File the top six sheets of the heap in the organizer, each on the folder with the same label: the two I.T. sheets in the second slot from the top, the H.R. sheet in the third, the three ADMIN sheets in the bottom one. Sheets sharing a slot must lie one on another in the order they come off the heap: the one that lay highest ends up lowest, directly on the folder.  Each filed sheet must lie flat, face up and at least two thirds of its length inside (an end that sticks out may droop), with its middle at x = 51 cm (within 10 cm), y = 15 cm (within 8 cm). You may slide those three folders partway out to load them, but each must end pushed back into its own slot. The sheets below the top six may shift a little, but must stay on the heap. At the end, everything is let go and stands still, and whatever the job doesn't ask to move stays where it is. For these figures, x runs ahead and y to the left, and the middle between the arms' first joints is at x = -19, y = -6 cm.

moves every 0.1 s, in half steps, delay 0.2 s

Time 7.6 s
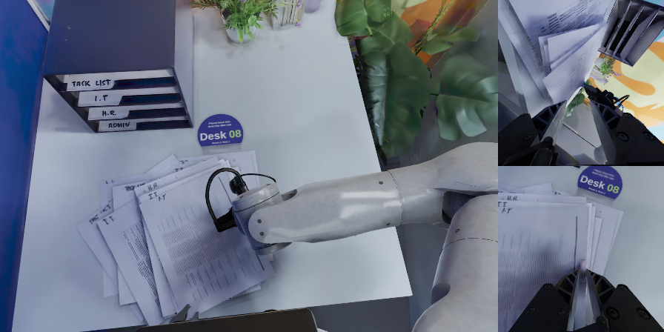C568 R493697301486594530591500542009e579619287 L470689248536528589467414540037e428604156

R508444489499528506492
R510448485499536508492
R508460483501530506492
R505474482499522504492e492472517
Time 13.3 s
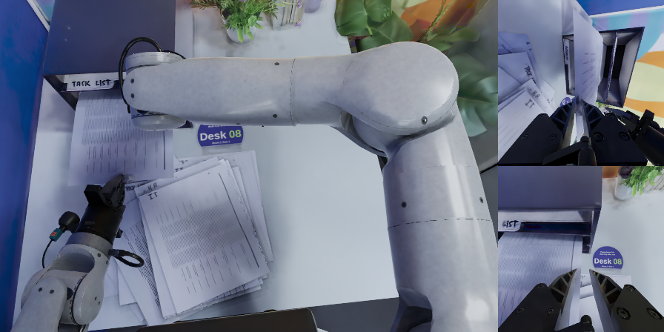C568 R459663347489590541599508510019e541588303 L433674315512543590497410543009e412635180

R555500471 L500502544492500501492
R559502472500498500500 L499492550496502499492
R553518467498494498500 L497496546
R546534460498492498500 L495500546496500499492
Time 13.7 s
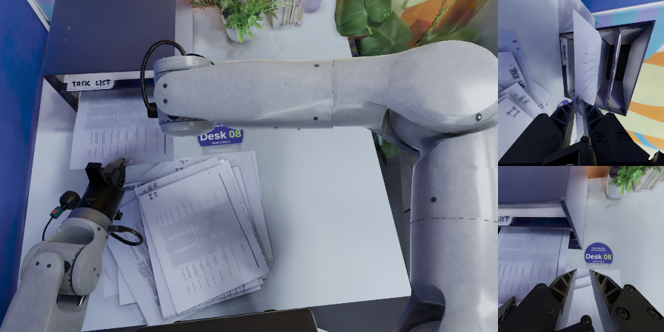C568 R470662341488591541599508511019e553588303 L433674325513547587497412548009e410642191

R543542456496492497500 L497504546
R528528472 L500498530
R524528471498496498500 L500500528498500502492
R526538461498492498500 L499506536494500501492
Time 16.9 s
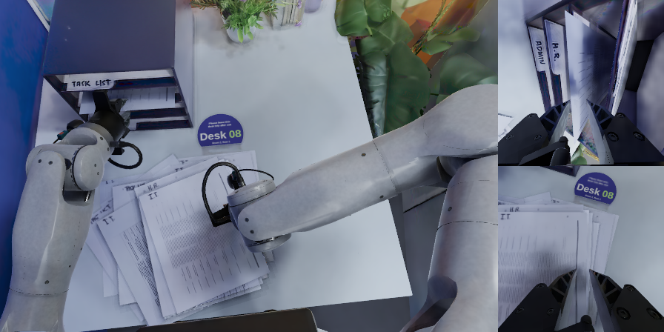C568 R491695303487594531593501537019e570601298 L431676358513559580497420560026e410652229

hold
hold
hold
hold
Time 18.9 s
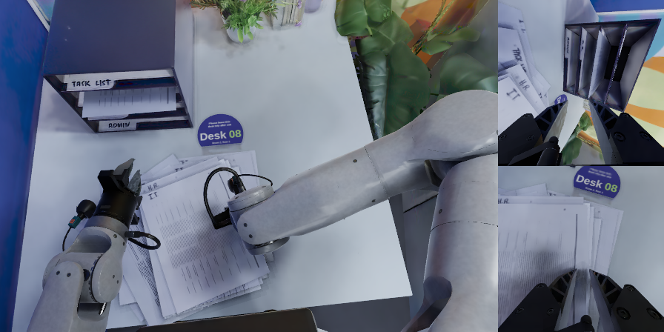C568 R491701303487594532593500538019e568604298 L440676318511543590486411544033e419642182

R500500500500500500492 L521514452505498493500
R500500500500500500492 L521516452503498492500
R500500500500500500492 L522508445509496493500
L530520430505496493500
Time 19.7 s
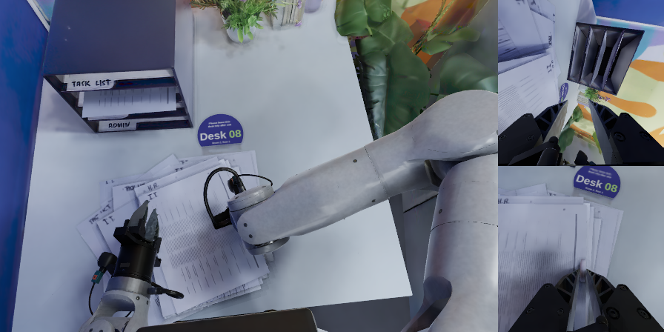C568 R491701303487594532593500538009e568604298 L450678296509530595476408531033e429627165

L531518440499498490500e526462473
L531520442498498488500
L531520442497500490500
L530520444497500490500
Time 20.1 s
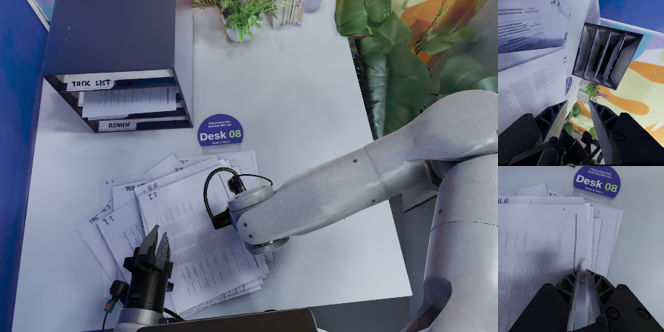C568 R491701303487594532593500538009e568604298 L455681284510528596469410530033e433619160

L532520444497500490500
L530518444497500490500
L528518443497500492500
R500492500 L524518443499500494500
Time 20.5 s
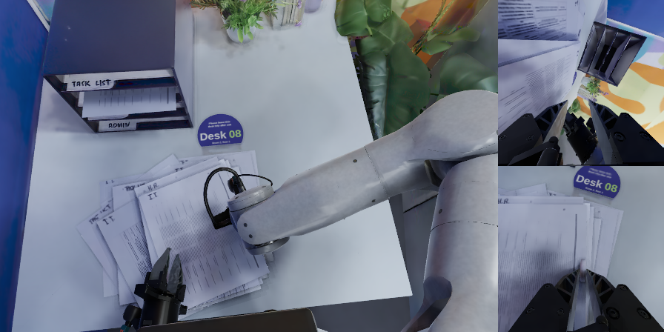C568 R491701303487594532593500538009e568604298 L461683273512527596463412529033e435613157

R500484500 L522518443499502494500
R498468500 L516518442496504497500e478482499
R498458500500502502492 L514516443496504501500e472482500
R496448497499510504492 L513514449493504503500
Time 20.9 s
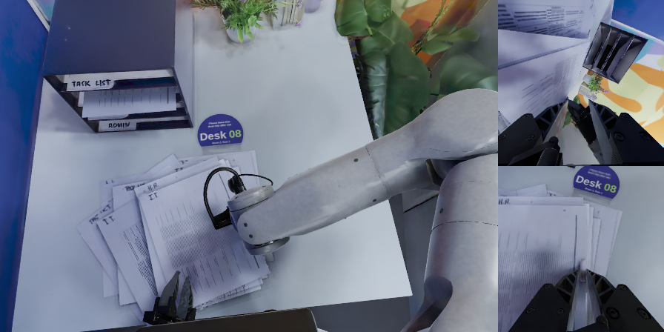C568 R492698303488594532593499538009e568603298 L465686262513527596460413529033e435609156

R497442493499518504492 L511514455492504503500
R495442489501522506492 L508510461492504503500
R496450487501524508492 L505510466493504503500e467488505
R495468489499516506492 L503506478e462498509
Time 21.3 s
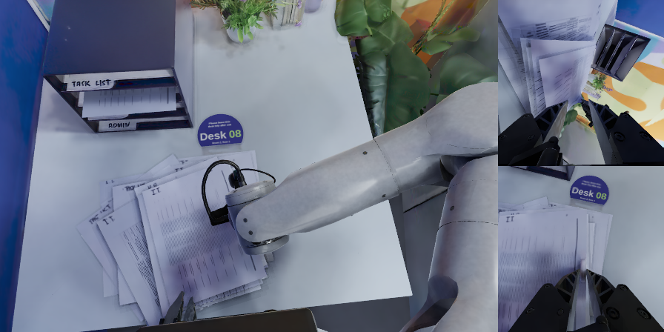C568 R492689301489594532596501529009e570600298 L467687254514530594462414534033e431606156

R497474490499516504492 L507506483498506502500
R500476488499520504492 L504504486
R494478485499516504492e485478508 L502504486496502501500
R496482487499512504492e482470510 L502506486e468502510
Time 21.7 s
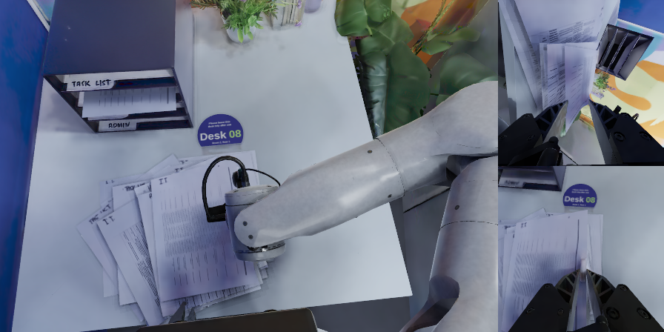C568 R492682299492594534599505512009e570598298 L468688250515533593464414536033e426604157

R497486495 L501504492e460508514
R499490494502506502492 L504500499
R499490490500510502492
R498488488500510502492e481472507
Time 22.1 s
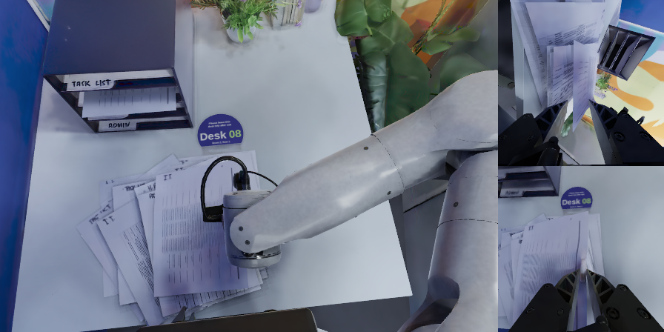C568 R492680298492594534600507505009e568595299 L468689248515535593465414538033e422604158

R494486489499510504492e478466509 Le467512516
R496490497 Le467512516
R498496500 L506500501
hold
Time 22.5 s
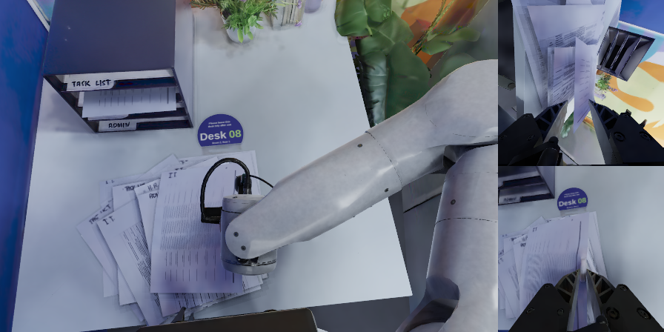C568 R491678296493594535600509498009e565592300 L468689248516535593465414538033e420605159

L496504497
L496502497
hold
hold
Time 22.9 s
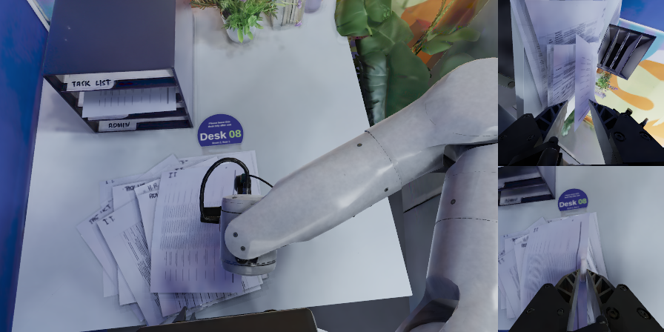C568 R491678296493594535600508498009e565591300 L468689248516535592465414538033e419606160

hold
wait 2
L502510516504500503500
L504520531510500503500
L504524539512500504500
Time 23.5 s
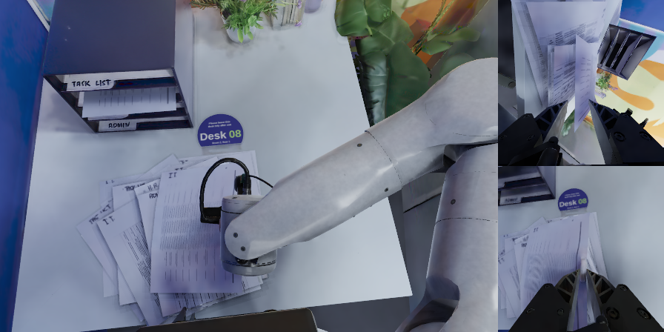C568 R491678296493594535600508498009e565591300 L468689249516534593465414538033e418607160

Re487474504 L506524539510500503500e508554517
Re485470504 L505518533506500503500e500542516
R501496506 L506510529
L503508519
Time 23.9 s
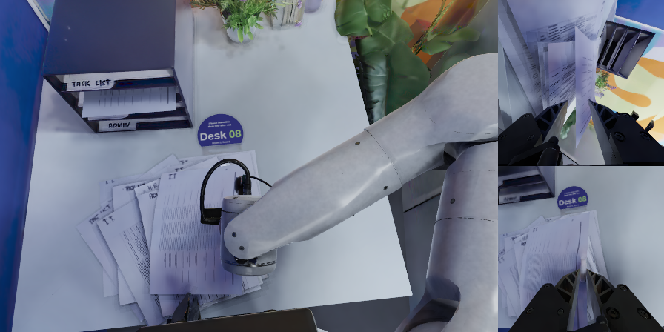C568 R491678296493594535600508498009e564589301 L469694257515528595467411531033e421616162

L502504514
L503504507500500500467
Re492484503 L502502502500500500467
Re492486503 L500502500500500500481
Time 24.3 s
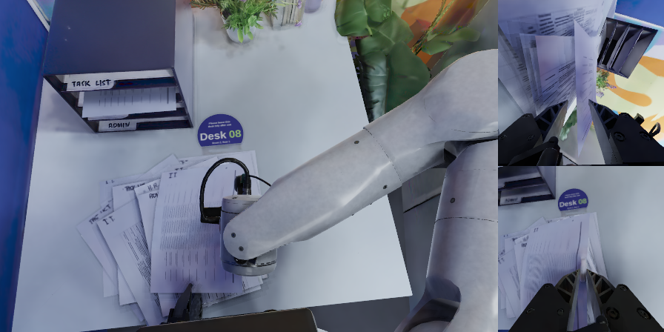C568 R491678296493594535600508498009e563588301 L469695259515528595468411531026e421619164

L500500500500500500492
L500502498500500500492
L500502498500500500492
R495494507504496499492 L493484505498498514492
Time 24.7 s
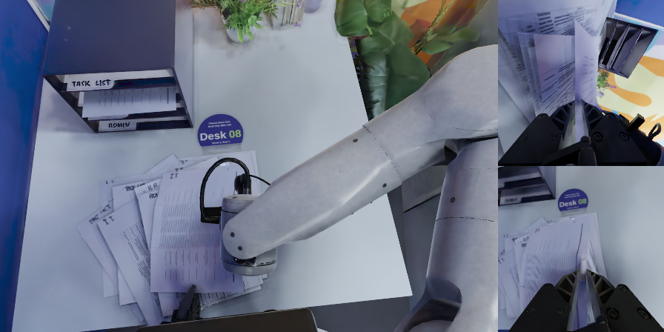C568 R491678296493594535600508498009e562586301 L469695260515528595468411531009e421619163

R488486516508490499492 L484466512496498526492
R474476527510490499492 L473452522496496528492
R465472533510492499492 L463446529498496528492
R472478526508494501492 L471460522499496518492e469484508
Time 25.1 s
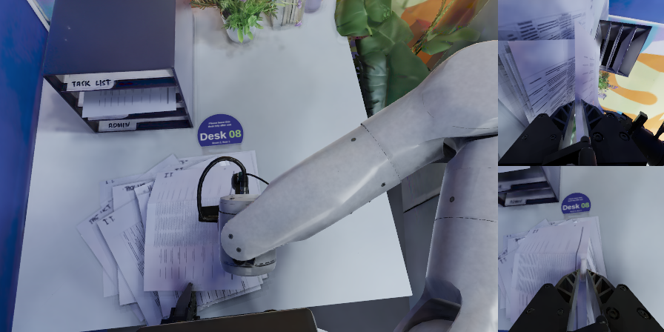C568 R489675298492592538600508503009e561584301 L467690262509532594481408533009e419616163

R468478528 L468466524499496510492e460486514
R456474536502498500492e471480504 L459462532496498512492
R459474534504498501492e471480502 L461462531498498512492
R456476536 L461466531499498510492
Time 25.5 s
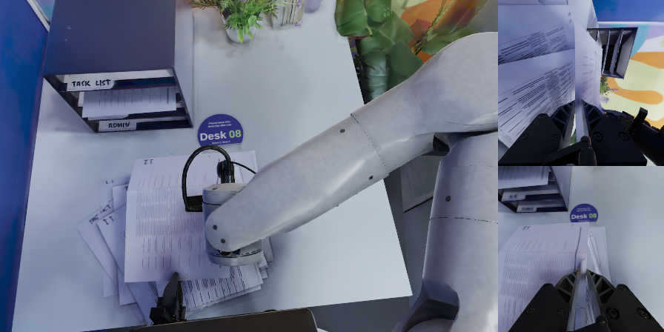C568 R482671304490591541600508506009e557582302 L459682267503535594491407535009e413612164

R450476541502496500492 L454468536497496508492
R456478538 L459470532499496508492e456490528
R456480538 L459474534499498506492e451494531
R453482546502500500492 L455476544499500506492
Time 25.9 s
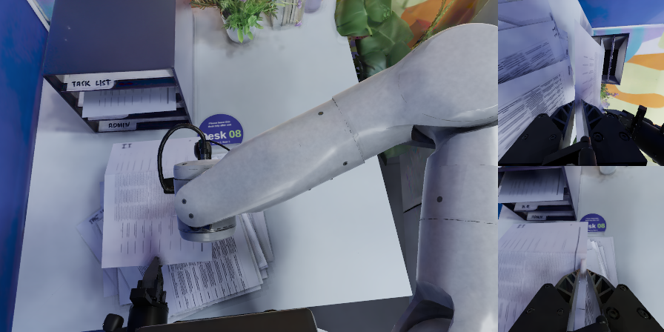C568 R473666311489590542599508509009e551580302 L451676274498536593496407536009e407609167

R458482542 L460476541501498506492
R457488544500498500492e477518503 L462484541
R454490552e473524504 L459488549500498502492
R461492545 L463486545
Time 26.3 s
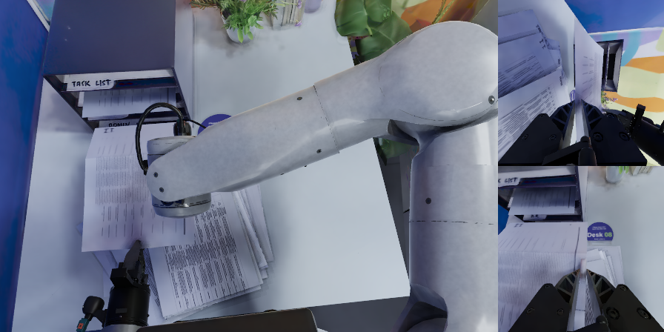C568 R465664320489590542599507511009e545580303 L443673282496538592497407538009e401608172

R465494549 L467488548
R463494559502498500492 L465494558
R473494545 L475492545
R485498546e492522501 L487498547
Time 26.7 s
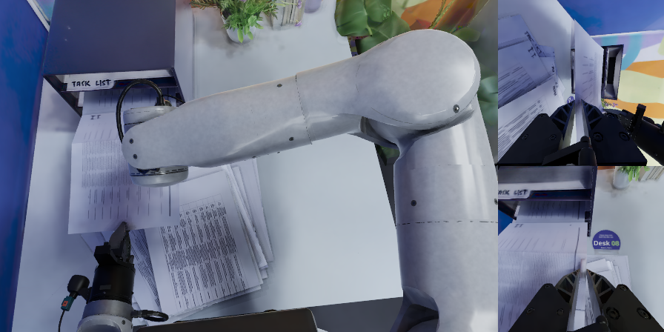C568 R457663330489590542599507511009e541583303 L436671292496538592497408538009e398611175

R491504559e496528501 L492506557498498502492
R495512564498504502492 L495504566
R497514562 L495506564
R499500546498502502514 L495504560496502501492
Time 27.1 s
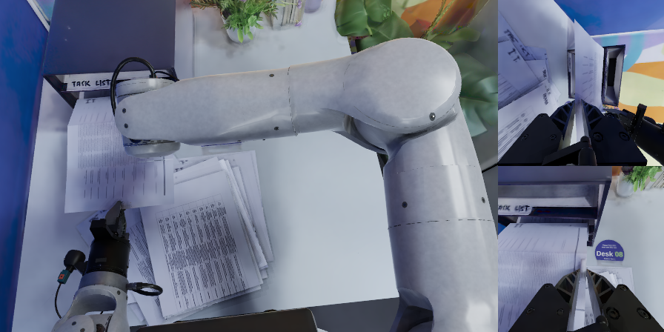C568 R455664341489590542599507511009e539586303 L434672302495538592498408538009e396619182

R504490531500502500512 L497496560490502501492
R529480510500502500508 L495490560492500501492
R553472496e563496501 L496490558494500499492e497538546
R553474494e563498501 L498492544494500499492
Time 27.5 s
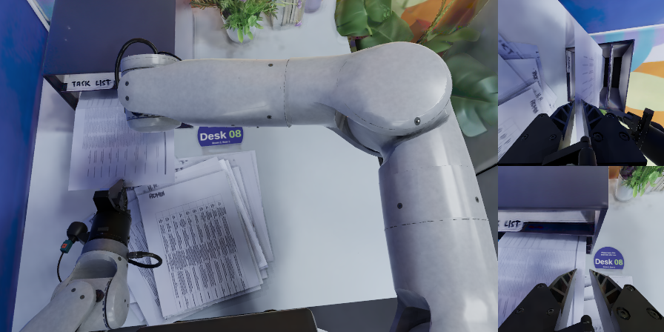C568 R457663347489590542599507511019e540587303 L433673314495544589498410544009e395627191

R549492481 L498492542496500499492
R555504466498498500500 L497498546496500499492
R560508462 L497498548496500499492
R552522461498496498500 L497498548496500499492
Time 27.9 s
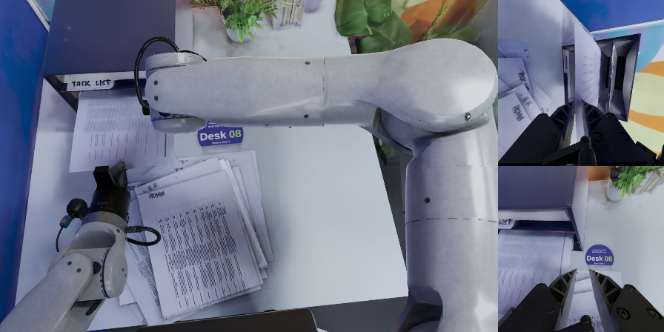C568 R468661342489590541599507511019e551587303 L433673323495549587498413549009e394633200

R543536456498494498500 L497500548496500499492
R537544453496494497500 L497502546496500499492
R525532467 L500500530
R521532467498496498500 L500500530498500500492
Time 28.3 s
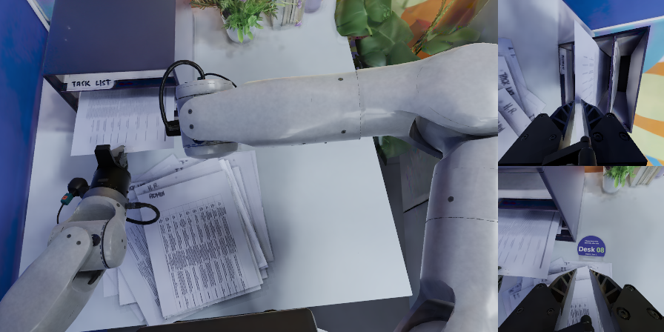C568 R477667333489591540599506515019e559588302 L432673332495552585497415552009e395637208

R520540456498494498500 L501506536
R526550443495494495500 L497502546496500499492
R517532464 L498502530
R516530462496496497500 L498498530e513516524
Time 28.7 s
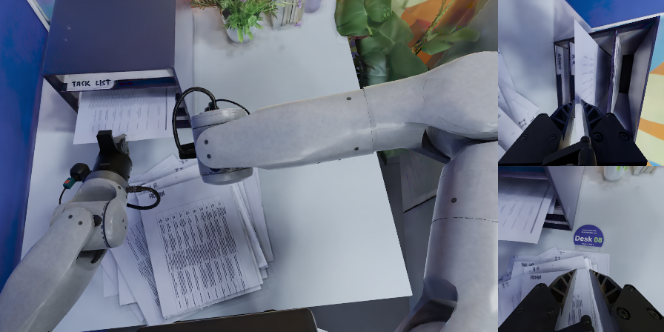C568 R480673327489591539598504518019e562590301 L432674338496554584497416554009e396640214

R519536452498494498500 L501504535496500501492e516518533
R522544443496494497500 L498502540494500499492
R521542440496494497500 L498498544496500499492
R521542440496494497500 L498500542496500499492
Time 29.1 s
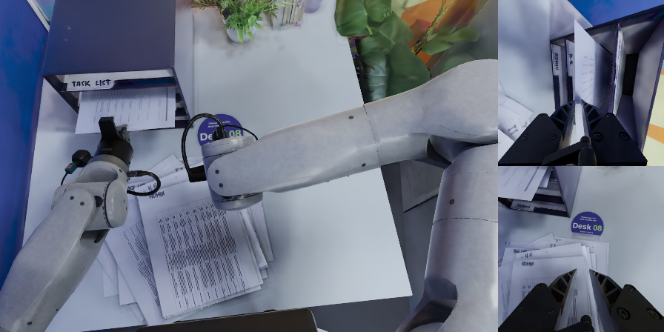C568 R484681317489592537598503521019e564593300 L432675345496557582497418557009e398643222

R515532454496494497500 L502500531
R512528459496496497500 L498500526496500499492
R509526463496496497500 L501504524
R510526461496496497500 L500498526498500500492
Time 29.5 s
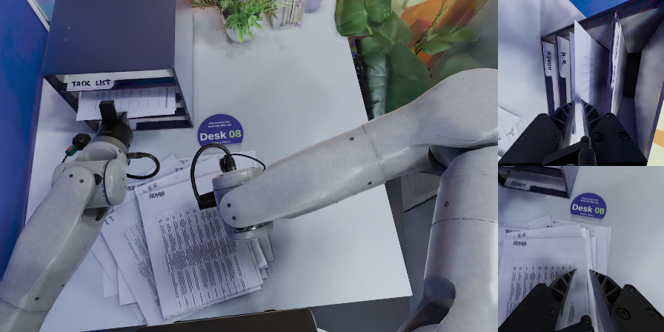C568 R487687308489593536597502525019e565597300 L431675352496559580497420559009e400645228

R505514479 L500500512
R503512480498498498500 L499500510
R503512482 L501502510498500500492
R503514478498496498500 L500502512
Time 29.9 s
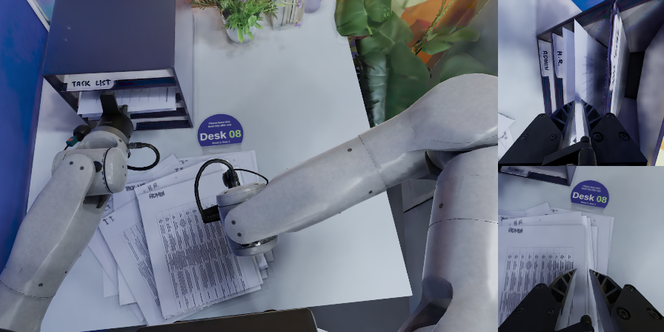C568 R489691303490593534596501526019e564598300 L431675355496560580497420560009e401645232

R503512482 L501500510
R502510486 L501502508498500500492
R502508488 L501502506
R501512492e492494503 L501500504498500500518
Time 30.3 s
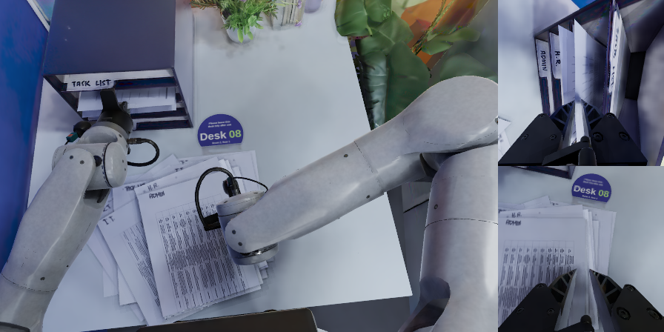C568 R489693299490594534596500528019e563600300 L431675357496561579497421561009e401645234

R501514496e492496503 L502502500498500500518
R500510500 L502500500500500500513
R500506502
hold
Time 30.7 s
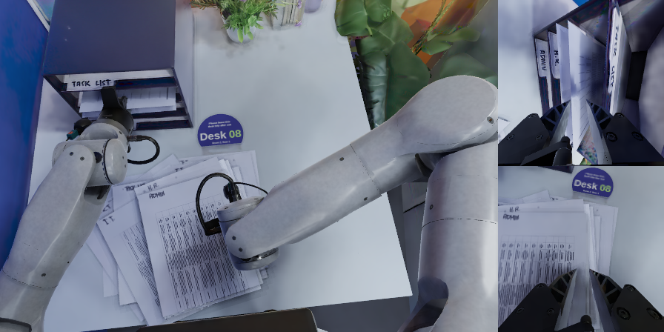C568 R489695298490594533596500528019e562600300 L431675358496561579497421561025e402645235

hold
hold
hold
hold
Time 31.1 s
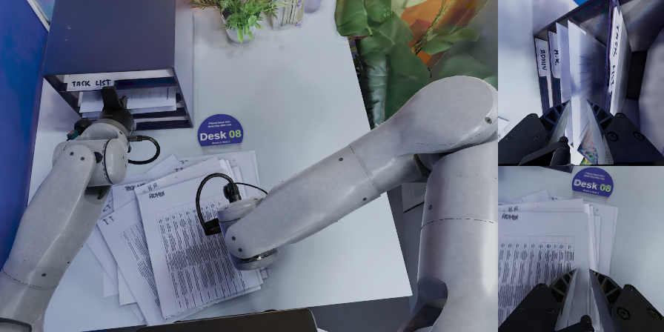C568 R489695298490594533596500528019e562600300 L431675358496561579497421561026e402645235

hold
hold
hold
hold
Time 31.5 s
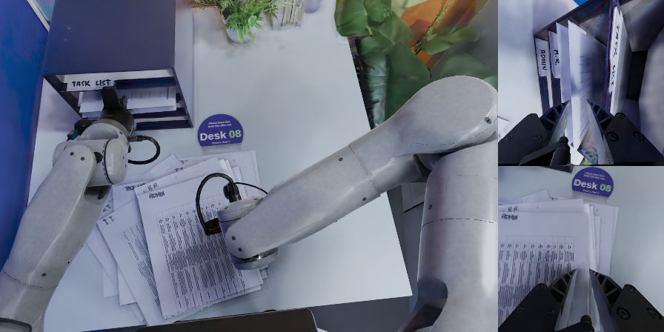C568 R489696298490594533596500528019e562600300 L431675358496561579497421561026e402645235

R500510502498498500500 L501492476500500500508
R499520504498496500500 L503482452500500500508
R501520504 L503486436502502500505
R502518500 L506494430
R500514500 L505502438
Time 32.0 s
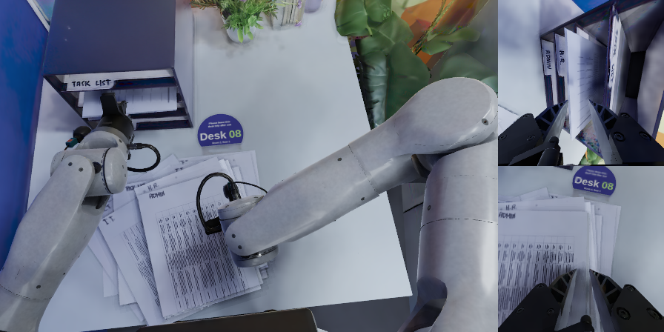C568 R489698299490594533596500529019e561601300 L432673350496561579497421561033e399644229

R500512498 L509502441507504497500
R500510500 L513502435511504495500
R500508498 L513510439505504497500
L515510439507506495500e507488426
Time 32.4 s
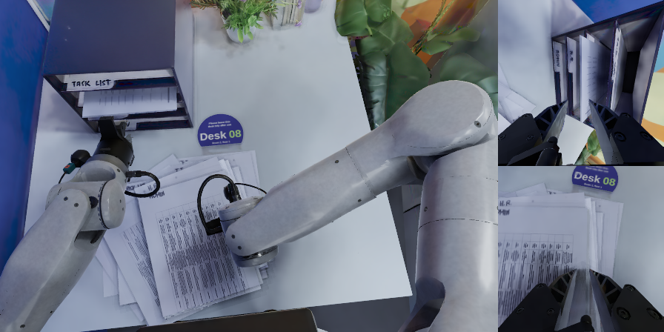C568 R489701299490594532595500530019e561602300 L434673339498558582497418558034e397641218

L517506436513506494500e511482413
L514514443507504493500
L516514444507504493500
L519508440513506492500
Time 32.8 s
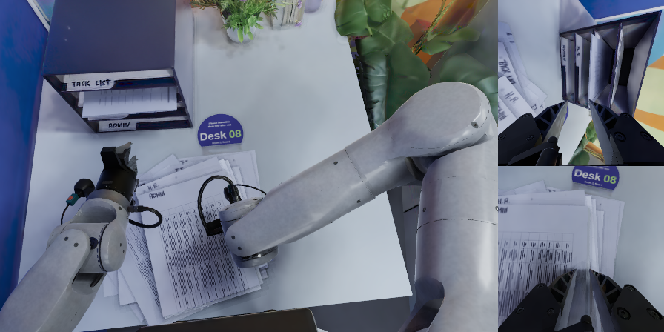C568 R489701299490594532595500530019e561603300 L438675326504551586495414552034e397637201

L517512450507506493500
R500500500500500500480 L516514448505504491500
R500500500500500500480 L522508443512506488500
R500500500500500500492 L517514454505504493500
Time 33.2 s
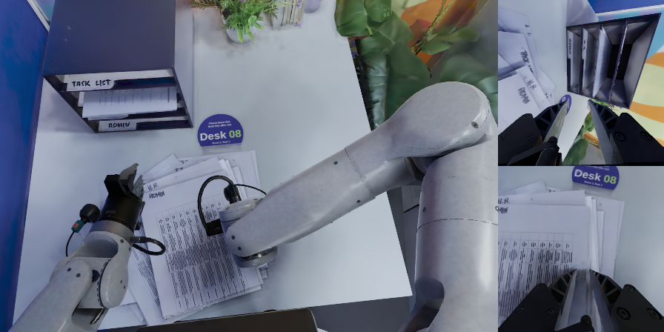C568 R489701299490594532595500530008e561603300 L442675316511543590492410543034e399632190

R500500500500500500492 L515516454503504492500
R500500500500500500492 L522510443510506489500
L512516455503502492500e519482464
L512516457501502492500e521484469
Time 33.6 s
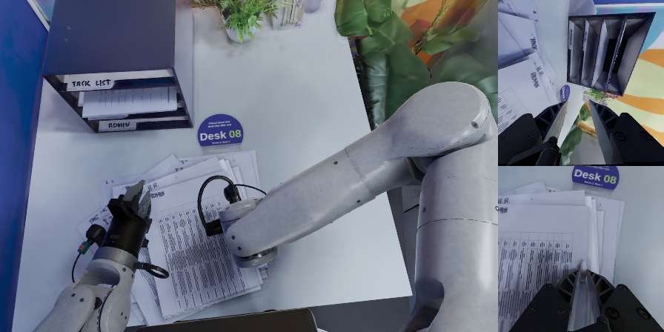C568 R489701299490594532595500530008e561603300 L447677306517535592487408538034e401626182

L520510448505502491500
L521518436501502490500
L526518435499502490500
L527516437499500490500
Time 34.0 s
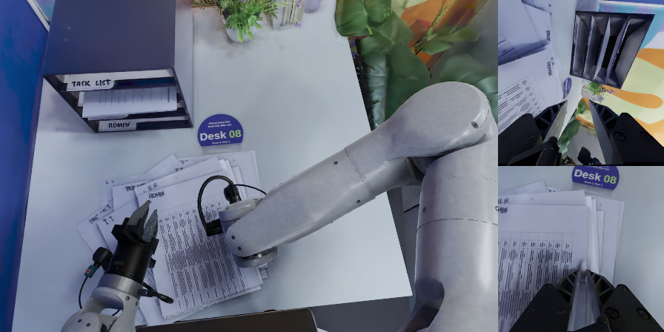C568 R489701299490594532595500530008e561603300 L450679296521531593482408535034e405622175

L529518439498498488500
L531518442498498488500
L532516444498498488500
L532516444498498488500
